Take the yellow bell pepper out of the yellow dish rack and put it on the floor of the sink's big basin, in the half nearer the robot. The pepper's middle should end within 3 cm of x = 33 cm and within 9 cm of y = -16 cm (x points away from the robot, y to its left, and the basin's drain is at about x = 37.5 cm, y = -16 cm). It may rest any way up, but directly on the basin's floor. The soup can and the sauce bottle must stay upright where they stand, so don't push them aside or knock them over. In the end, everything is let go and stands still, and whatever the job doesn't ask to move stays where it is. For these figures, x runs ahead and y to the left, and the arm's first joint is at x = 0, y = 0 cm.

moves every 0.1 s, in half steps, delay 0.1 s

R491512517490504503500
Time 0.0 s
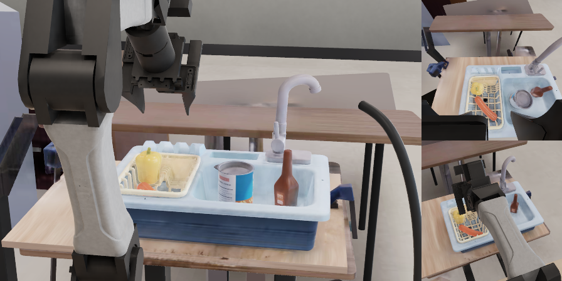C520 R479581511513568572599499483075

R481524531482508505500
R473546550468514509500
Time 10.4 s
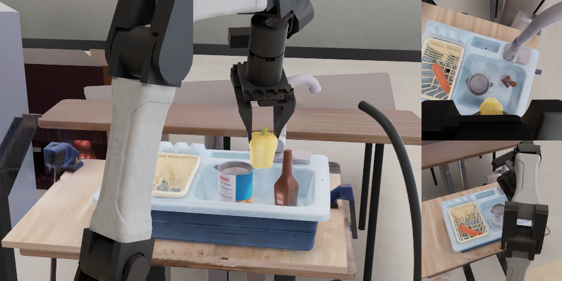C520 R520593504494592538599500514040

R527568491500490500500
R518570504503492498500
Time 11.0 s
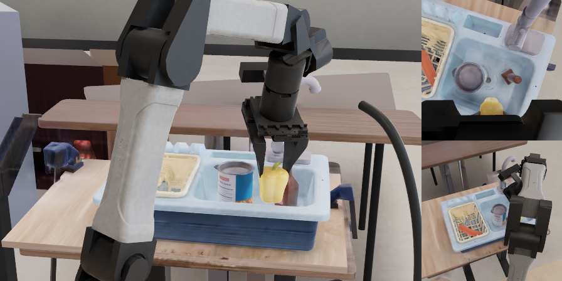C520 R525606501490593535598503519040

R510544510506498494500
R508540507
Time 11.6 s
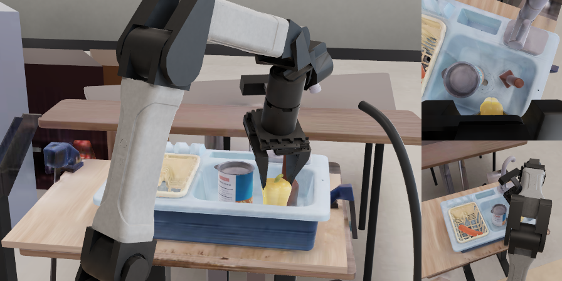C520 R526612501491593537598501520040

R504534502
R504528502
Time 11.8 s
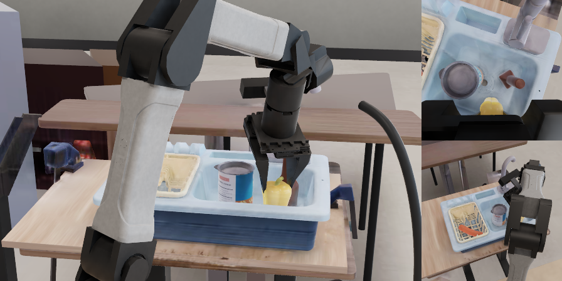C520 R526613501491593537598501520040

R502522503
R502518503
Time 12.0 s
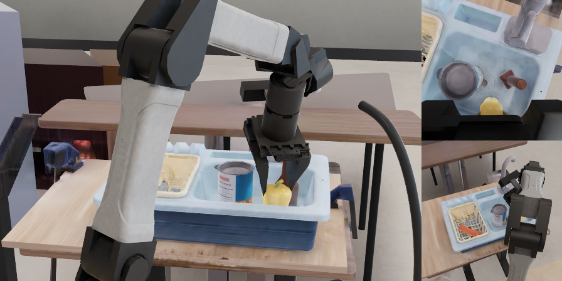C520 R526614501491593537598501520040

R502518503
R501518502
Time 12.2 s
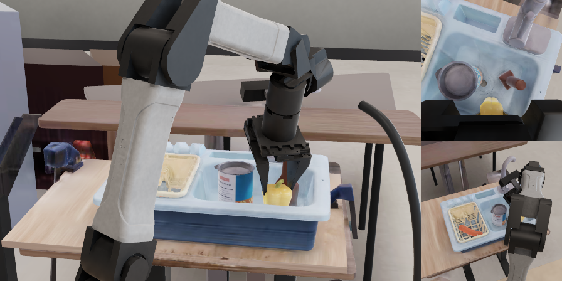C520 R526614502492592537598501520040

R500518500
R500514500
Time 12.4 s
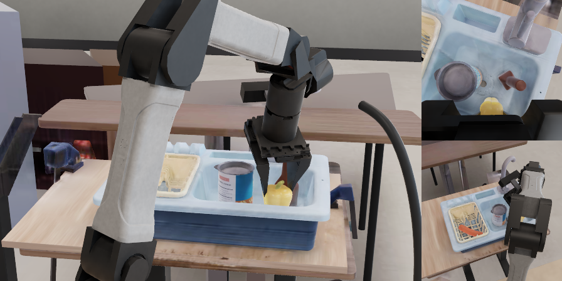C520 R526616501492593537598501520040

R501506502
R502500503
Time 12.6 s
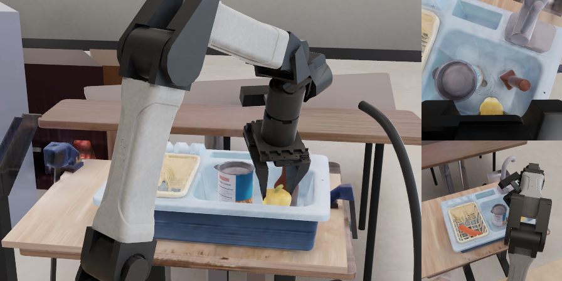C520 R526616501492593537598501520040

hold
hold
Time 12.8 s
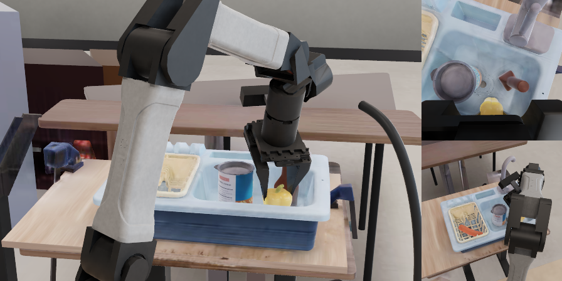C520 R526616502492592538598500520040

hold
hold
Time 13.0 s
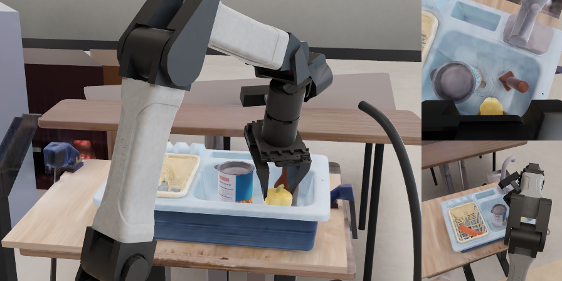C520 R526616502492592538598500520040

R499498498499500503524
R499498498499500503524
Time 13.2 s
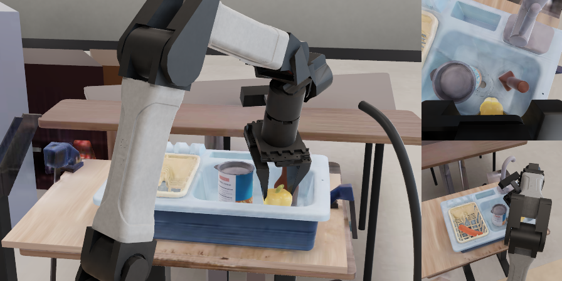C520 R526616502492592538598500520044

R499496498498500501515
R499496498
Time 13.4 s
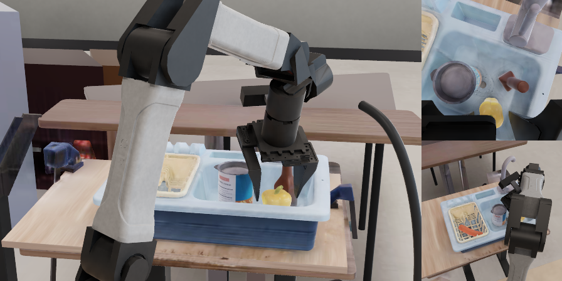C520 R526616502492592538598500520065

R499480498
R499462498
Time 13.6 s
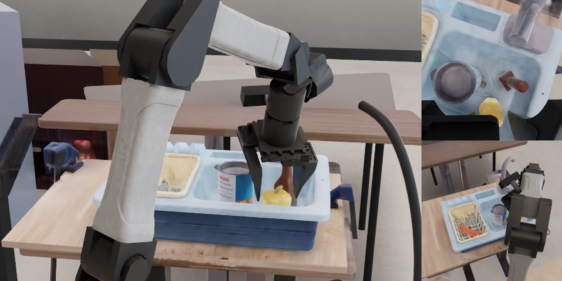C520 R526616502492592538598500520064

R500434496498500501510
R500414496500500500510
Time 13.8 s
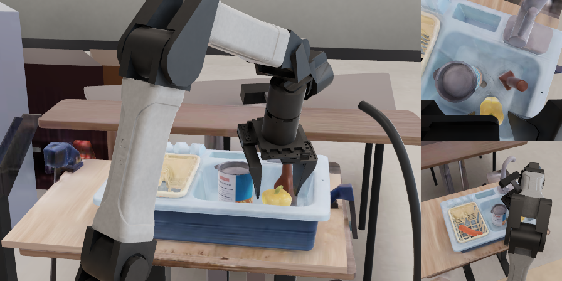C520 R526614502492592538598501520066

R497410486498500501505
R489414476
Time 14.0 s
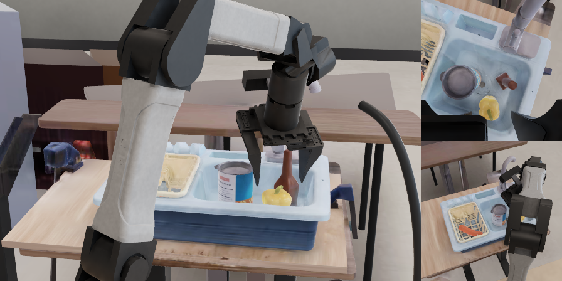C520 R527608503493592539598499520075

R485426469
R482436469
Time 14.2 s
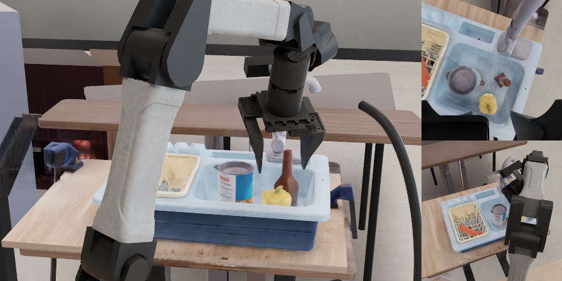C520 R528603502493592539598499519074

R483452475
R487464482
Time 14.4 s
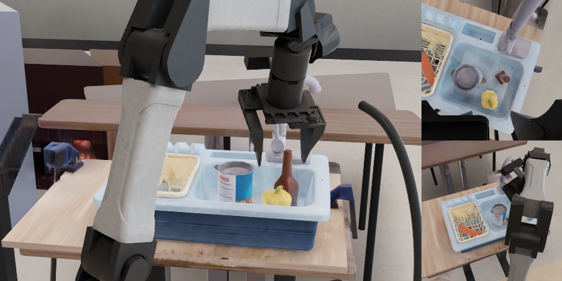C520 R527600501492592538598501519074

R490470487
R493472492
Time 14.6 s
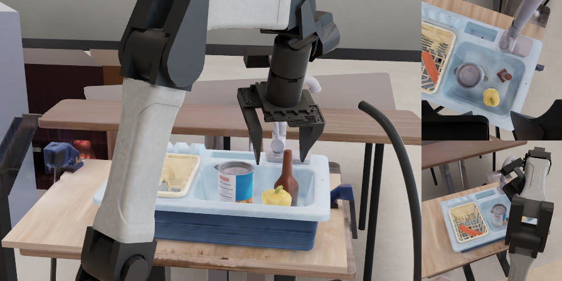C520 R526599500491593536598502519074

R494472494
R498472497
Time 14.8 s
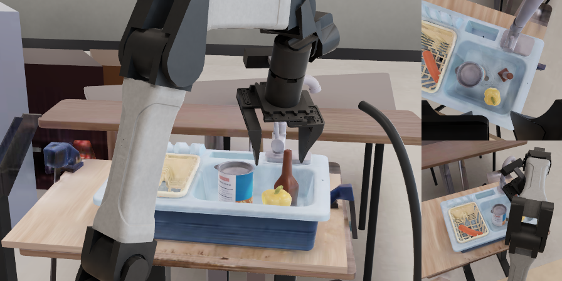C520 R526599499490593536598503519074

R498474497504500495500
R498476497
